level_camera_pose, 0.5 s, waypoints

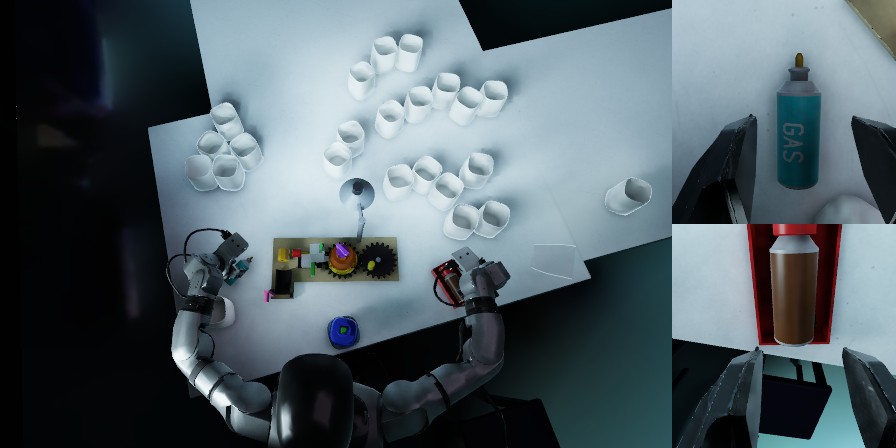R 332 1057 195, 0 100 3, 89 -1 46, 43. L -270 1085 265, 25 93 26, 73 0 -69, 52. Camera 1150, 0 94 33, 100 0 0
R583764299500600503589499546043 L433771316525593526573500431052

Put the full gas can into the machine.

R583764299500600502589499546042 L434782318525593526573500431052
